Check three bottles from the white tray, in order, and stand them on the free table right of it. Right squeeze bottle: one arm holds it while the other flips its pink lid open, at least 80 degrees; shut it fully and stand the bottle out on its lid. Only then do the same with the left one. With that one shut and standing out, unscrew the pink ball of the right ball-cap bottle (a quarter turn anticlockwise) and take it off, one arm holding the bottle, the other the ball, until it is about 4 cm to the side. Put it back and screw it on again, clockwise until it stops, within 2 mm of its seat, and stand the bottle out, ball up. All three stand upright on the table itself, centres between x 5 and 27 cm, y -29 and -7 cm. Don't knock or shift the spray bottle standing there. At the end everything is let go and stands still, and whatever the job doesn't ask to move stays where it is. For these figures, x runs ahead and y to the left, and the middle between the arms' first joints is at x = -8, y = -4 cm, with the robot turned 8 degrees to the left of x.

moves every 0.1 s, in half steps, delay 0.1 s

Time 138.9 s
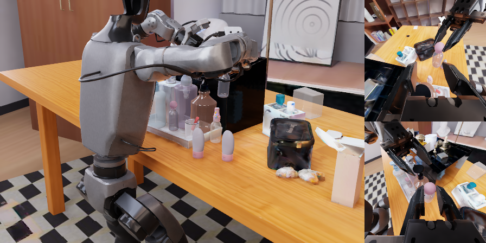C519 R530563557482542589598503518023e517539475 L524563569576545453444507417050e451552608

R500498475498494493490
R498502472499494496490
R497506470499494497490
R497508468
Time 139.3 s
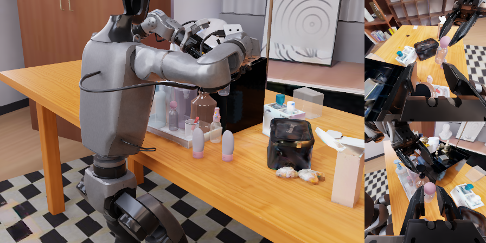C519 R529562553480541589598500522023e516545472 L524563569576546453444507417050e451552608

R497506470497494497490
R497508470497494497490
R496508467497494497490
R498508466497494497490
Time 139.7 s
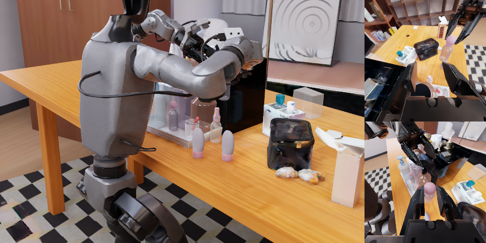C519 R529564548478542588597500525023e514550469 L524563569576546453444507417050e451552608

R496508472497494497490
R498510472
R499512470498496499490
R497512470
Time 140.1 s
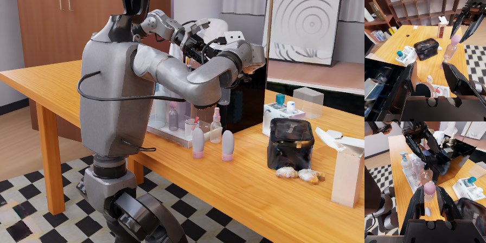C519 R528566542475544586596500527023e511553467 L524563569576546453444507417050e451552608

R497510470499494497490
R497510468499494497490
R497512468496494499490
R498514466
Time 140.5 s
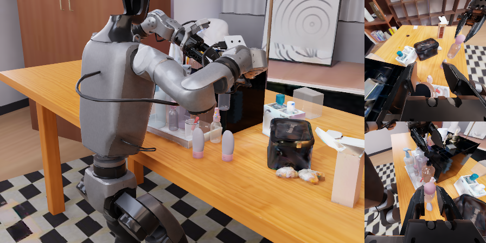C519 R528568537473545585595500530023e508555465 L524563569576546453444507417050e451552608

R498512472498496499490
R499516477
R498522479498496499490
R496528478
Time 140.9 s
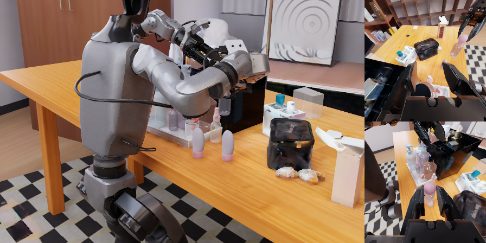C519 R528570532472545585595499532023e506557464 L524563569576546453444507417050e451552608

R496530478496496501490
R496530478
R496530478497496501490
R495532475497496501490
